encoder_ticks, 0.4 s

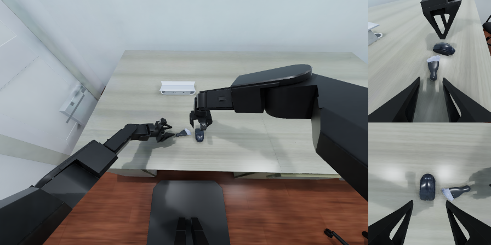R joints -65 7 113 -59 58 46 -52, 537 -58 97, -26 -1 -97, -2 100 0, 69. L joints 21 -25 -38 59 7 -47 6, 520 103 71, 29 -81 -51, -94 -35 1, 47. Torso joints 0. Base. Camera 219 27 679, 51 0 -86, 0 -100 0
1311,2128,3330,1381,2708,2566,1453,69,2282,1764,1614,2719,2132,1511,2115,47,0,0,0,2048

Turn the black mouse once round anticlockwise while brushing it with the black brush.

1311,2135,3327,1381,2707,2566,1453,70,2275,1750,1625,2752,2144,1505,2100,48,0,0,0,2048
